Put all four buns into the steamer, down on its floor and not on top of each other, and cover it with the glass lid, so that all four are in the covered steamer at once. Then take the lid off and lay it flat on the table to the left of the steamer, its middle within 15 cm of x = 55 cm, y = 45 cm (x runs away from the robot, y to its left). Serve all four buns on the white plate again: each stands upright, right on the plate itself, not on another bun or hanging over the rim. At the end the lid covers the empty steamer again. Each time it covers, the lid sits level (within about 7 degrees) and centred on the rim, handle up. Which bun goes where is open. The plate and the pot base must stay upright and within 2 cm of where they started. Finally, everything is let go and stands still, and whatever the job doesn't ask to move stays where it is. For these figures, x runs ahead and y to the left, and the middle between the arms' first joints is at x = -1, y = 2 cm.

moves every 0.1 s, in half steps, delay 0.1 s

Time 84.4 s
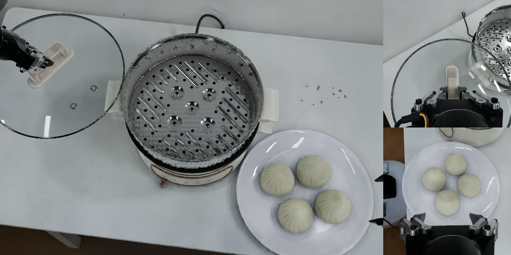C567 R590755314460591511527500596089e623628238 L432711373527591532577500436020e369607279

L645490483
L643494485e584460554
L643496485e596458555
L639496488
L637496488
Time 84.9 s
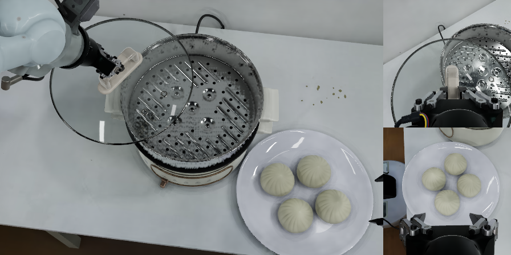C567 R590755314460591511527500596089e623628238 L467711369527591531576499435020e388599292

L638494490
L632494493e606480533
L602494496e589480521
L570492501
L529492509
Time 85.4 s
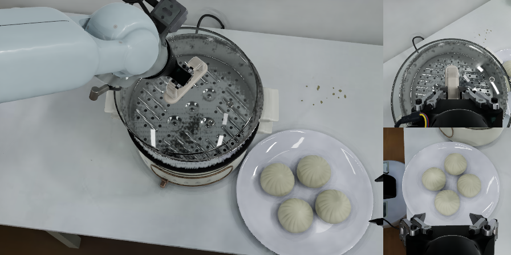C567 R590755314460591511527500596089e623628238 L496711365527591531575499434020e410596301

L515492507
L505492508
L505492506
L502494504
L502496502
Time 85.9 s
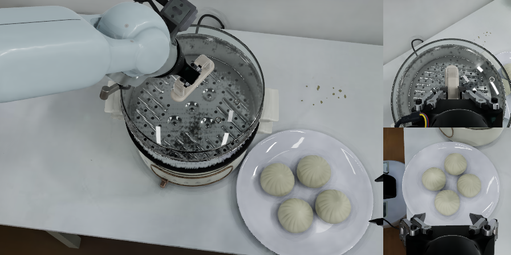C567 R590755314460591511527500596089e623628238 L499711366528591531576500434020e413596302

L502496502
hold
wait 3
L498524502
L496548502
L494560497
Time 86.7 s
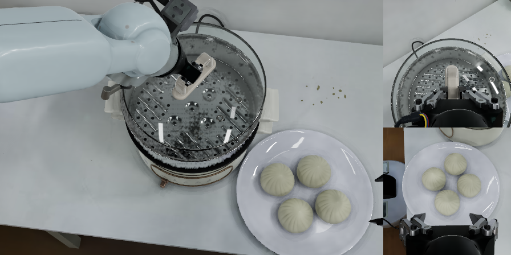C567 R590755314460591511527500596089e623628238 L500712367528590533575500434020e414597302

L493554495
L498542498
L498536498
L498522496500500500536
L496512496500500500536
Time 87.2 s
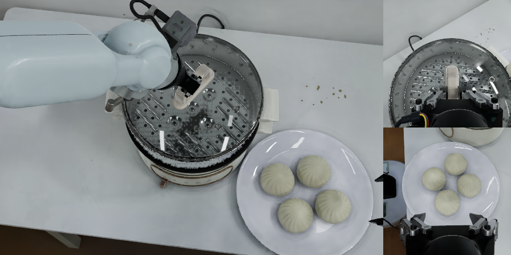C567 R590755314460591511527500596089e623628238 L499722367528590533576500435022e415602306

L493510495498502502531
L493510493496502502512
L495510492
L495510492
L495510492
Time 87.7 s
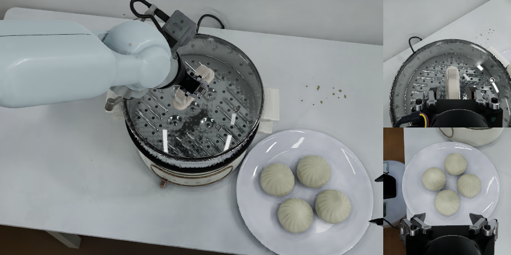C567 R590755314460591511527500596089e623628238 L499722367528590533575500434055e415602306

L495508494
L497506494
L500502496
hold
hold
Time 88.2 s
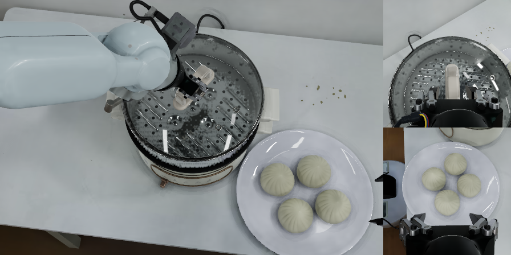C567 R590755314460591511527500596089e623628238 L499723366528591532575500434055e414601305

hold
L493476491
L484450484
L473408475
L468380465
L475390470
L484418480
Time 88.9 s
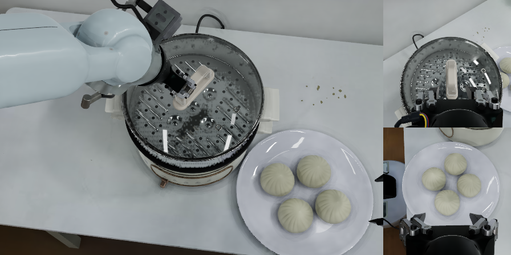C567 R590755314460591511527500596089e623628238 L493706360528591531575499434055e407592297

L491460489
L498482498e505482485
Le509488493
hold
hold
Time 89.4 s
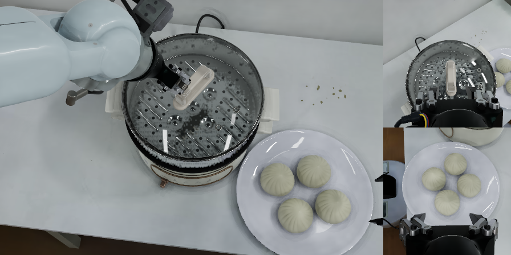C567 R590755314460591511527500596089e623628238 L491698357528591531575500434055e404587291

hold
hold
hold
hold
hold
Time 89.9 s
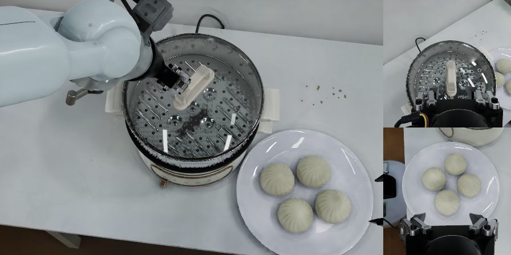C567 R590755314460591511527500596089e623628238 L491698358528591532575500434055e404586291

hold
hold
hold
hold
hold
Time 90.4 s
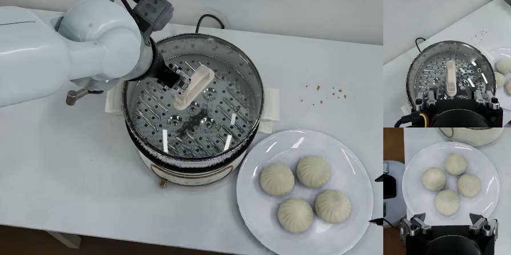C567 R590755314460591511527500596089e623628238 L491698358528591532575500434055e404586291

hold
hold
hold
hold
hold
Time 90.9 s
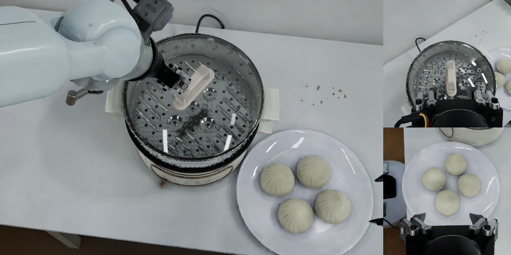C567 R590755314460591511527500596089e623628238 L491698358528591532575500434055e404586291

done
